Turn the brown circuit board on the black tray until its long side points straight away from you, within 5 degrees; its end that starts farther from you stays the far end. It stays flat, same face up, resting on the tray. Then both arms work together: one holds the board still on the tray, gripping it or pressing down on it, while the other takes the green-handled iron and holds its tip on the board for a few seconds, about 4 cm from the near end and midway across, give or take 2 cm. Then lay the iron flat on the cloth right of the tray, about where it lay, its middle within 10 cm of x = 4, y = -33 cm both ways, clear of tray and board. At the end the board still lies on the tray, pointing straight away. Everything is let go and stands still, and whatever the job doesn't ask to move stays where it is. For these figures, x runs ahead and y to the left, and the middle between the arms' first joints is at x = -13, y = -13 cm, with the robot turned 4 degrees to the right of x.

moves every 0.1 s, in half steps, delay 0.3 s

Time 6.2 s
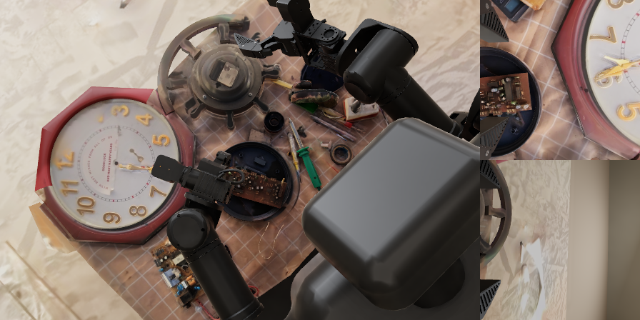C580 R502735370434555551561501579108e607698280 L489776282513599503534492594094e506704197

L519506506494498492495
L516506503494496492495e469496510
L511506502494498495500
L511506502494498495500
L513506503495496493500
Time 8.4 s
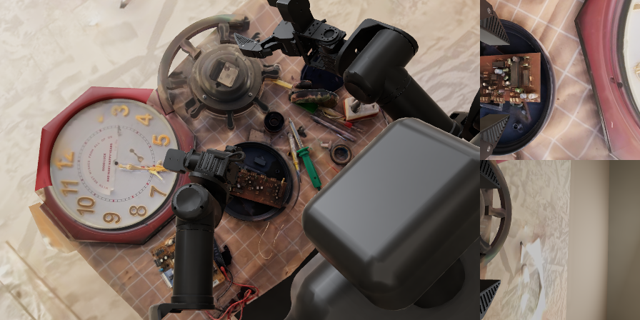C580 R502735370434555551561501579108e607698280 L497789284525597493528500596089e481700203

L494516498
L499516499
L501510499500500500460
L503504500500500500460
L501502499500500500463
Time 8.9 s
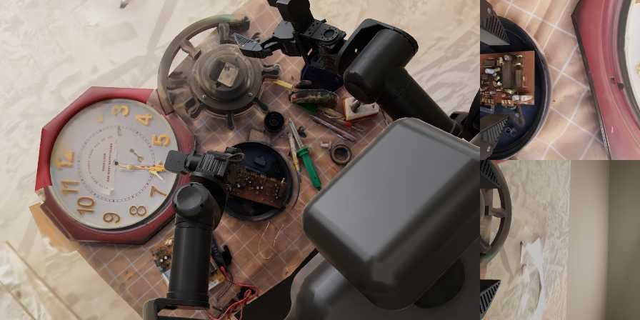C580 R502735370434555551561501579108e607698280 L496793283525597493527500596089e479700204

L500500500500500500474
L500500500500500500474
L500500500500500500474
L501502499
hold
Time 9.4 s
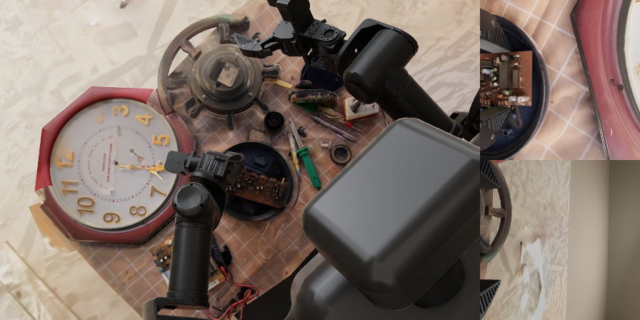C580 R502735370434555551561501579108e608698279 L496794284525597493527500596072e479699205

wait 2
R512508484497502497500 L501496501500502500490
R522516469494506495500 L501492501500504500490
R532526451490508494492 L503494508500514500490
R535530443488510492492e537488479 L504496517501524501490
R531526450491508492493e541486493 L503498518501520501490e472486534
R531526450491506492491 L504498517500520500490e474484536
R536528444491508492494 L499500513499524501490
R531526447490508494495e530486481 L502498513500520500490
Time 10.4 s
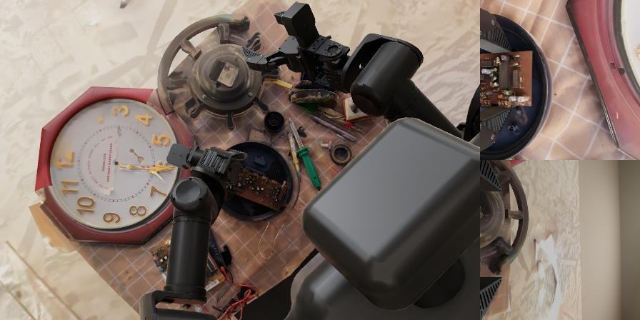C580 R509739362440562551567503574102e611697274 L498793285524597491538500593072e477699208

R531526447490508494493e533486489 L505498515500520500490
R534528447491508492494 L505500515500524500490
R529526449491506492495 L504498517500520500490e484482539
R528528447490506494493 L502498513500520500490e484480539
R532530446488510492494e528484487 L502498513501524501490
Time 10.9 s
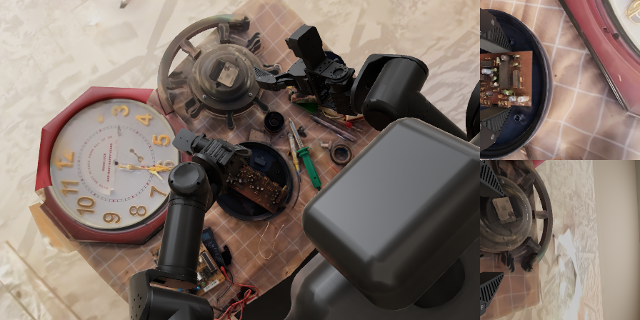C580 R517746350448569551572504569093e618694270 L499793288521597486554500584072e474696217

R529528449490508494495e530486500 L505498512500522500490
R528528450491506492493 L501502508499512501490
R532536443490508491494 L498506506
R524530446490508494495e518488492 L499506501
R525530447490508494493e523486501
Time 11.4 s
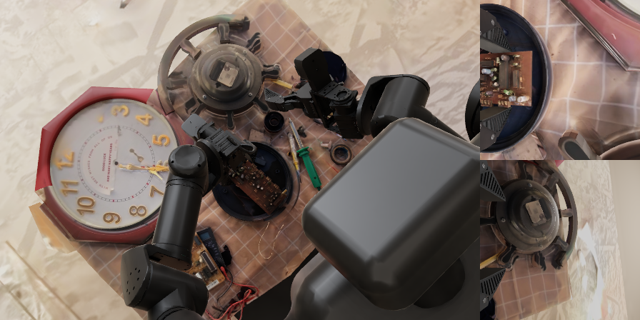C580 R525753337458577548578504562084e623690264 L500793291519597482569500573072e472692226

R531536444490508491494 Le488492505
R525534447491506492495 Le486490507
R524534446490508494493e514490496 L497502497
R528538444488510492494e517490502 L497502497
R524536449490506491495 L497502497
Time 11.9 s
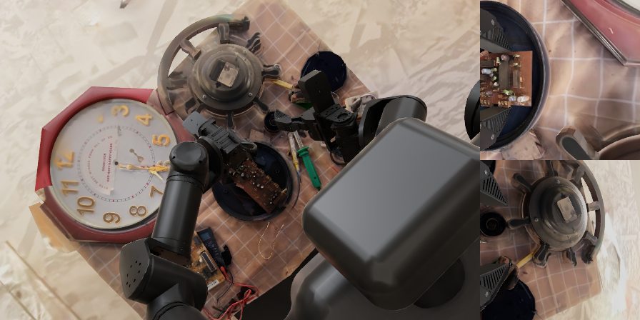C580 R531760325465583544582504556076e625687260 L501794292519597483569499573072e472691228

R522534448491506492493 L497502497
R525538442490508494494e510492498 L497502497
R526536446490508494500e515494510
R525536447490506491493
R522534448490508491494
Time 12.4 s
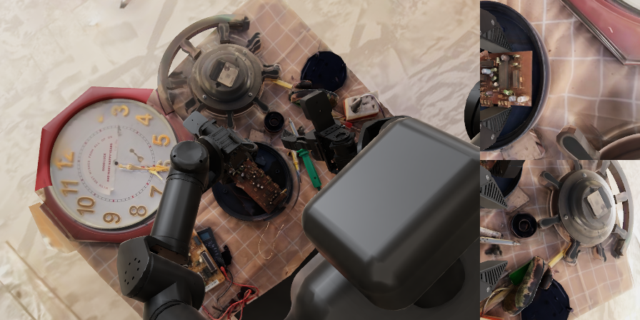C580 R537768313474588540587504549067e627685258 L501794292519597482569500572072e471690228

R521532449490508494495e504498504 Le489492504
R514520469494504498500e513502528 Le489492504
R511518478496502496494
R509516478496504496494
R507516474496504496500e503504518
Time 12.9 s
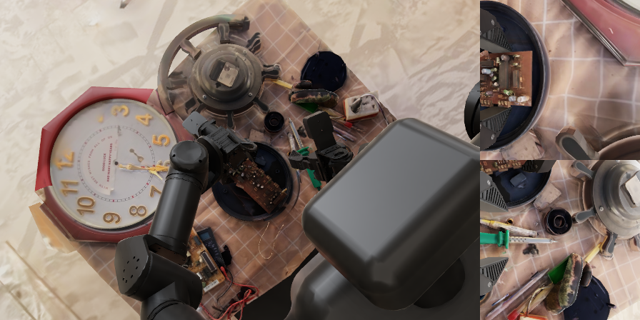C580 R543776301482592534590502543059e629684258 L501794292519597482569500572072e470690229

R507512480e509504529
R505510486499500499500
R505510486
R506510487497502497500e503504518
R506510484e503504524
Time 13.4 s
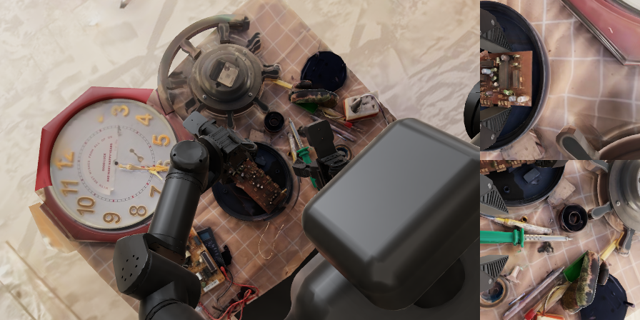C580 R545779297485594532592500540054e630685262 L501794292519597482569500572072e470689229

R504508490499500499500
R502506491
R503502497
Re501502511 Le492494503
Re499502510 Le492494503
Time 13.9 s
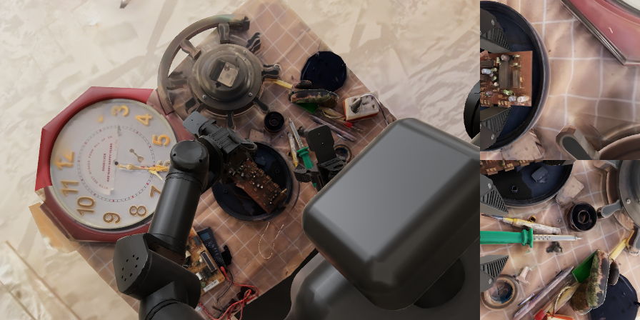C580 R546781294487594531592500539054e631685265 L501794292519597482569500572072e470689229

hold
hold
hold
R503522497499500499482
R504538496499500499482
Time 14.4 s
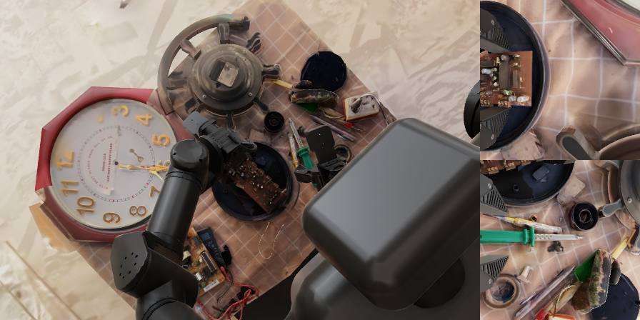C580 R546781293487594530592500539054e631685266 L501794292519597482569500572072e469689229

R505534497500500500486
R501528499500500500494
R501526499e494510522
R499522499e494510524
R499518501
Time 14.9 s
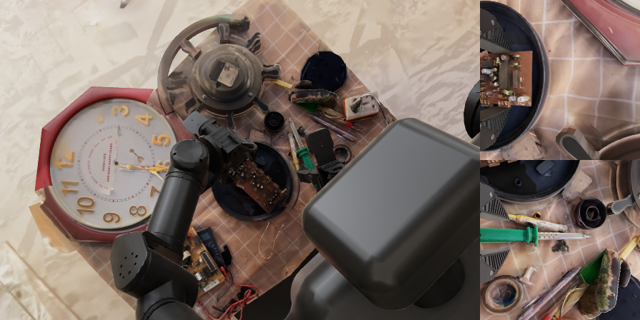C580 R547787293488595530592500539037e630686266 L501794292519597482569500572072e469689229

R500516500
R500514500
R499514499
R497514500e494506516
R499508501500500500464e497504516
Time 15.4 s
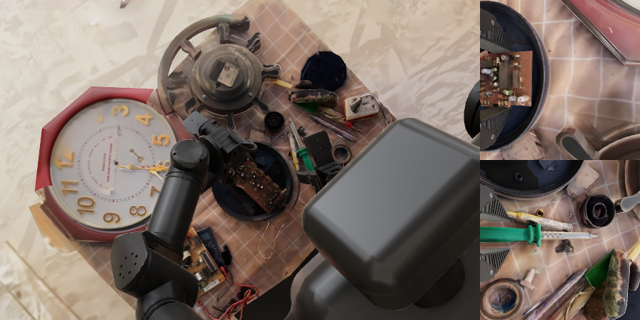C580 R548792293488595530592500539036e628688269 L501794292519597482569500572072e469689229

R500504503500498500464
R500500500500500500473
R500500500500500500480
R500500500500500500480
R500500500500500500480
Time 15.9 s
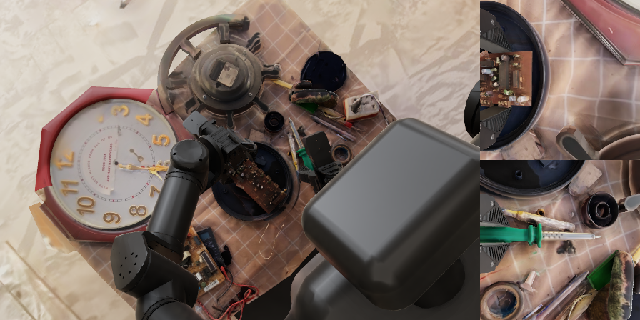C580 R547794293488595530592500539021e628689270 L501794292519597482569500572072e469689229

hold
hold
hold
hold
hold
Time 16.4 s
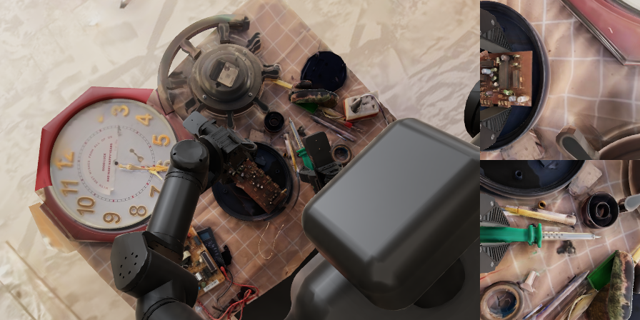C580 R547794293488595530592500539021e628689271 L501794292519597482569500572072e469689229

hold
R500480500500498500490
R503458500499496499490
R516438500493484496490
R528432501487472491490
R530440500487468491490
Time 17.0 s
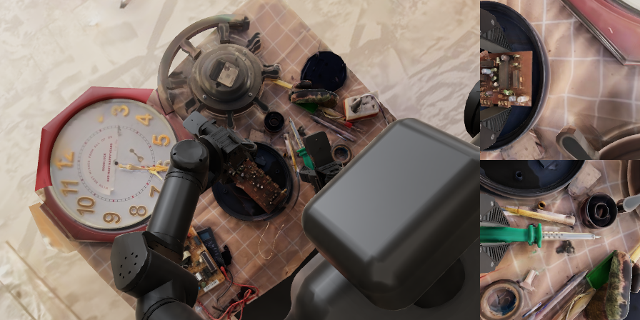C580 R547792293488595529592499540021e629688272 L501794292519597482569500572072e469689229

R521450492488468492490
R519462485487468491490
R513466488487468491490
R510470495487468491490
R507474495488466492490
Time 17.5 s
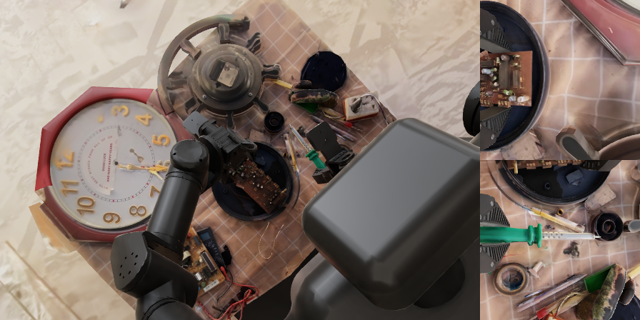C580 R554779289490599514579499561021e636683284 L501794292519597482569500572072e469689229

R503476500488466492490
R501476499487468491490
R499478501487468491490
R496480502487468491490
R492482503487468491490
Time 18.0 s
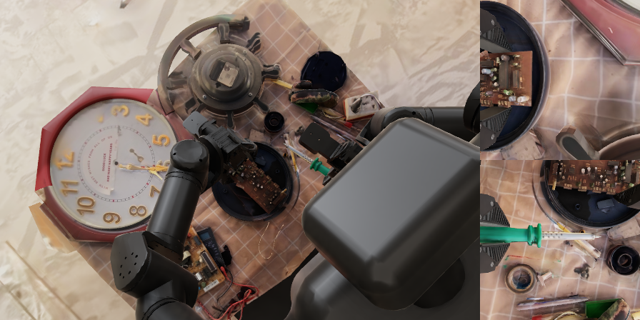C580 R558771284499600497555504583021e632684298 L501794292519597482569500572072e469689229

R489484504487468491490
R486486507488466492490
R485486505488466492490e430496579
R480488504487468491490e422490583
R479488511488466489490
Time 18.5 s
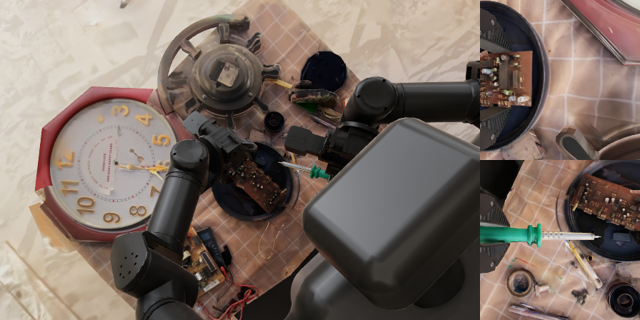C580 R557767283511598484529512595021e619687310 L501794292519597482569500572072e469689229

R474492509488466489490
R469494505487466491490
R476508497491478495490e429488536
R483520493499492499490e458488524
R493518493
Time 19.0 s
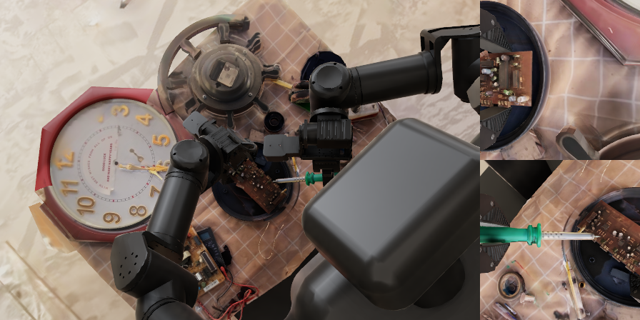C580 R553764283526594476502524597021e602686323 L501794292519597482569500572072e469689229

R497516495
R498516496
R500516497e488488516
R500510497e487480526
R498508509
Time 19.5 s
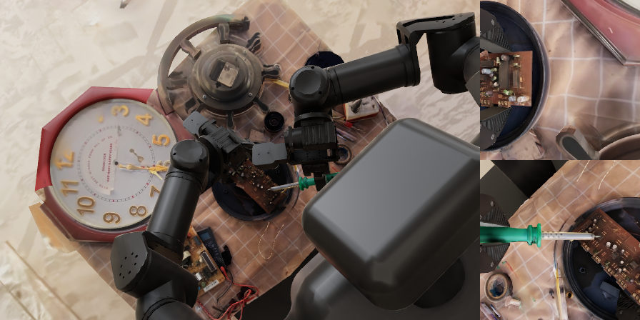C580 R551768281527593477499524597021e594686326 L501794292519597482569500572072e469689229

R499510504
R500510500
R500508500e490488515
R500506500e488484519
R499502504
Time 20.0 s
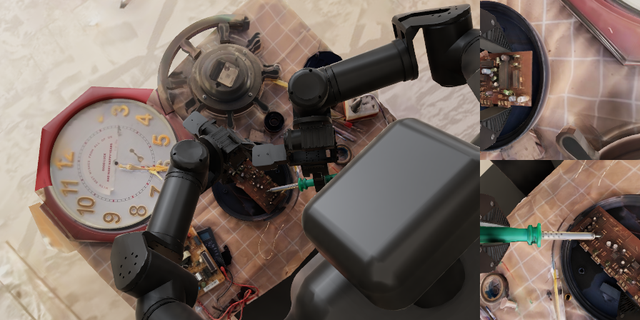C580 R551771281527593476499525597021e592684329 L501794292519597482569500572072e469689229

R500502503
hold
hold
hold
hold
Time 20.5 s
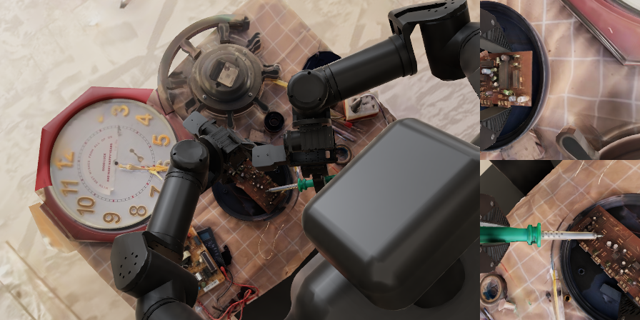C580 R551772281527593476499525597021e591682331 L501794292519597482569500572072e469689229

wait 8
R500502500
hold
hold
Re495496506
Re495496506
hold
hold
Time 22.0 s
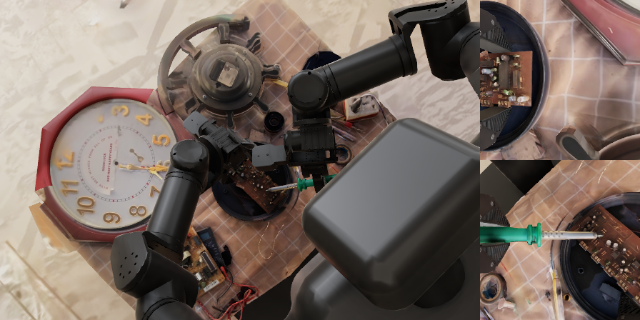C580 R551772281527593476499525597021e590682331 L501794292519597482569500572072e469689229

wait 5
R499502499
R499504499
hold
hold
hold
hold
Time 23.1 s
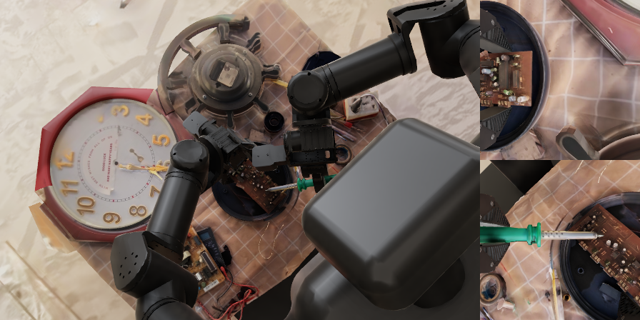C580 R551772281527593476499525597021e590681332 L501794292519597483569500572072e469689229

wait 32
R500486500
R500472500
R504458504503506503490
R512454508506512505490
R519472506510522506490
R521492503512530508490e570478508
R524504500513532509490e571480501
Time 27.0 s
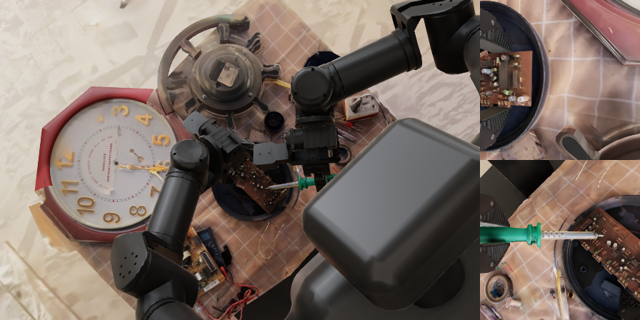C580 R551767282525594477502523597021e593680333 L501794292519597483569500572072e469689229

R523506501513532509490
R520508496512532508490
R515512498512532508490
R511514499513532509490
R510514501513532509490
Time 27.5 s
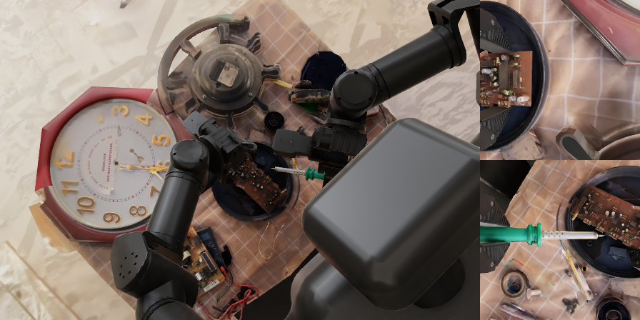C580 R555766283511598485530511595021e610675333 L501794292519597483569500572072e469689229

R507514501512532508490
R504514501512532508490
R499516504512532508490
R498518506512532508490
R492520509513534509490
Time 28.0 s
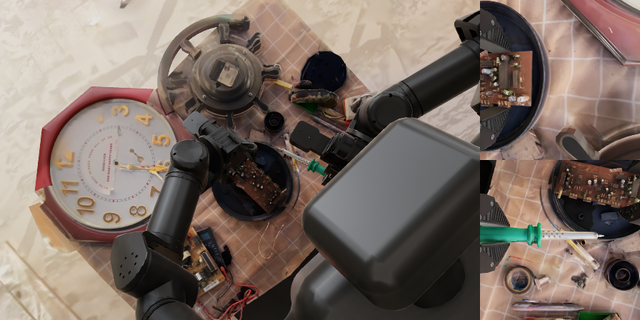C580 R556770285500600496556503583021e621674328 L501794292519597483569500572072e469689229

R492520509513534509490
R489524512512532508490
R487526515513532506490
R483534519515534508490
R480540517513534509490
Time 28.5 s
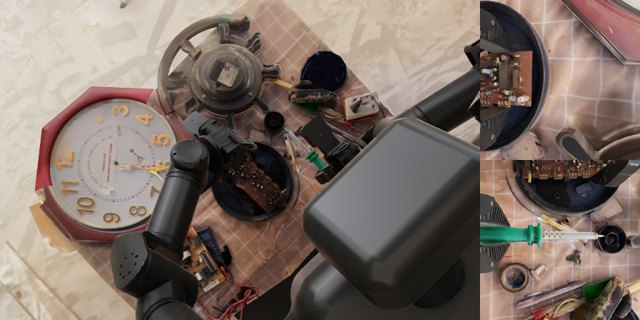C580 R553774289492599508576500565021e625677322 L501794292519597483569500572072e469689229

R485548508510524506490
R487546499504514504490
R491540495503510503490
R493530499504508501490e494518465
R494522498e497514470
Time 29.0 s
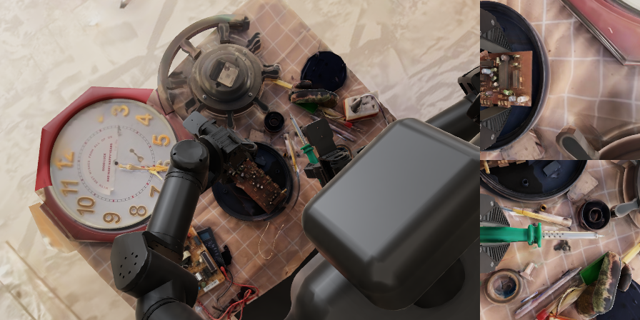C580 R549785293490597522590500543021e624685311 L501794292519597483569500572072e469689229

R496520499
R499516501
R499516501
R499514501
R499508501
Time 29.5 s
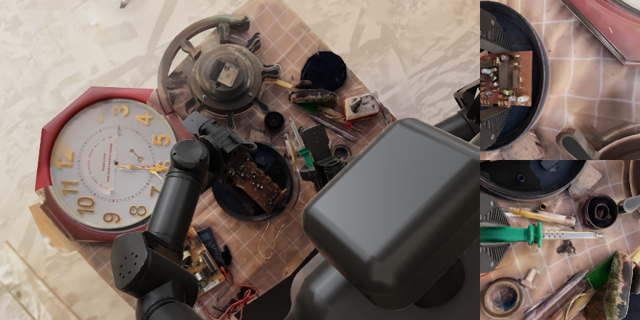C580 R548791292490597524592499540021e622688305 L501794292519597483569500572072e469689229

R499508501
R496510502
R497508500
R496502502
hold
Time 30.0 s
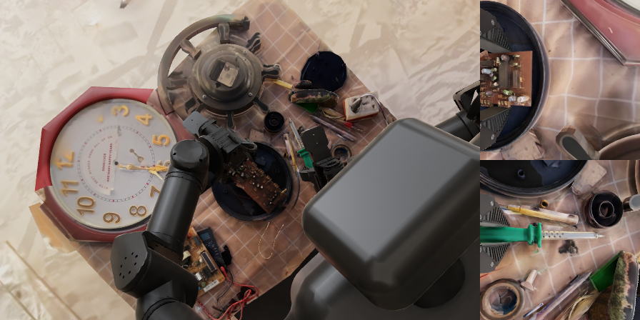C580 R548794292491597524592499540021e621689304 L501794292519597483569500572072e469689229

hold
hold
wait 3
R500500500500502500516 L499500499500502500518
R500500500500502500516 L499500499500502500518
R500500500500500500514 L499500499500500500516
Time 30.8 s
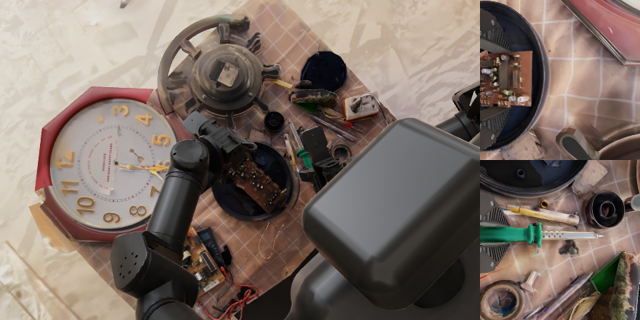C580 R548794292490597524592499540021e621689304 L501794292519597483569500572072e469689229

R503500500500500500506 L503496505501500499507
L505496507
L506496505
L506496505
L506496505
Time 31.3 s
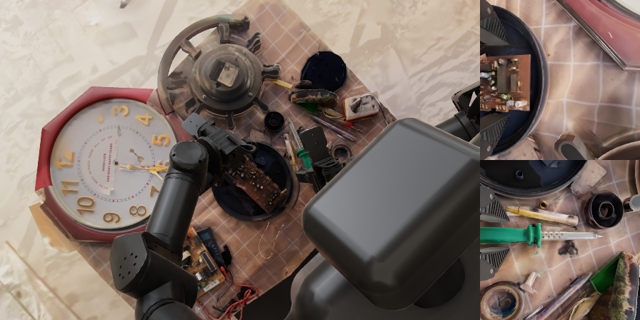C580 R547794292490597524592500540034e621689304 L500794291518597482569501572089e468688229

R503480500 L503470508
R501458499 L501446511
R499430499 L488414516
R499412499 L474394514
R497422497 L464412511
R497440497 L465436506
R500470497e514492496 L480466504e470478495
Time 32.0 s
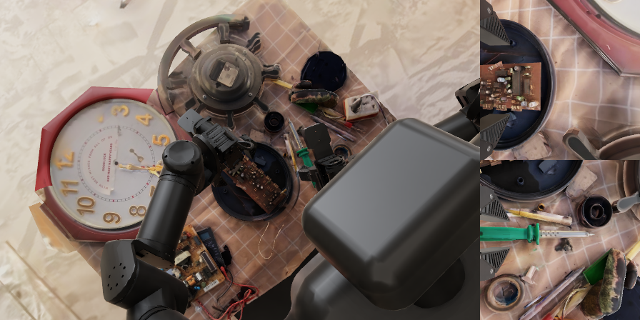C580 R548784293491597524592499539034e623687306 L497783290518596480569502572089e464687225

R499490499e511498491 L495482509e483484504
L503492505
L506496502
L507496504
L506496505
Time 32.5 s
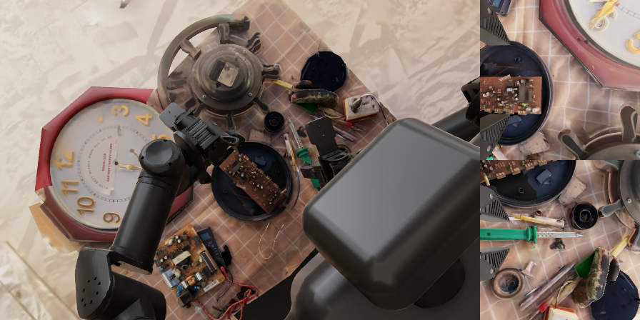C580 R548774293490597524592499539034e626685308 L491773291518597482569500572089e456683222

L506496505
L507496504
L507496504
L506496505
L506496505
L507496504
L507496504
L507496504
L506494505
L506494505
L504496504
L504496504
L504496504
L504496504
L504498504
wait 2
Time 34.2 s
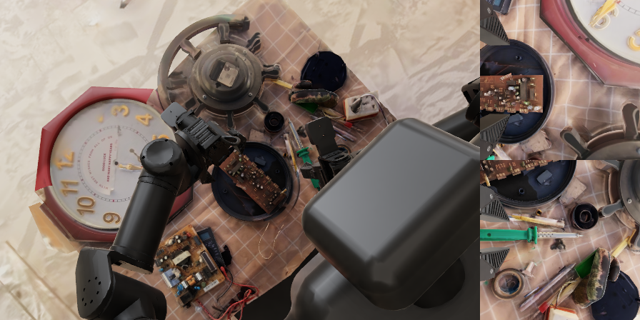C580 R547774293490597524592499539034e626685308 L491773291519597482569500572089e456683222

done
